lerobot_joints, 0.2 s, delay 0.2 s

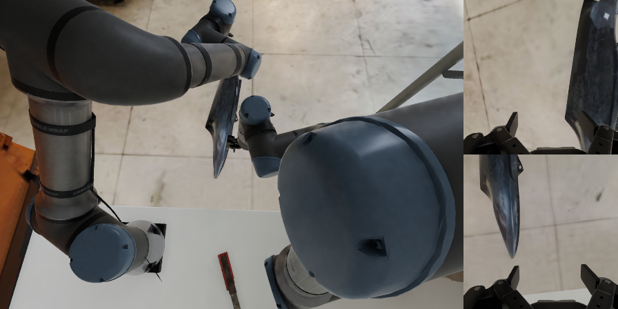R joints 107 -72 138 -157 -90 23, 332 -38 219, 0 1 -100, -11 -99 -1, 88. L joints 60 -49 91 -124 -73 -24, 659 147 236, 3 31 -95, -12 -94 -31, 87. Camera 56 4 1019, 31 2 -95, 4 -100 0
{"right_j1.pos": 106.8, "right_j2.pos": -71.8, "right_j3.pos": 138.4, "right_j4.pos": -156.6, "right_j5.pos": -89.7, "right_j6.pos": 23.0, "right_grip.pos": 100, "left_j1.pos": 60.4, "left_j2.pos": -48.9, "left_j3.pos": 90.5, "left_j4.pos": -124.1, "left_j5.pos": -73.3, "left_j6.pos": -23.9, "left_grip.pos": 100}

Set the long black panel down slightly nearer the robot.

{"right_j1.pos": 100.0, "right_j2.pos": -89.5, "right_j3.pos": 143.5, "right_j4.pos": -143.8, "right_j5.pos": -89.7, "right_j6.pos": 16.1, "right_grip.pos": 100, "left_j1.pos": 62.5, "left_j2.pos": -63.6, "left_j3.pos": 104.1, "left_j4.pos": -123.8, "left_j5.pos": -72.9, "left_j6.pos": -21.9, "left_grip.pos": 100}
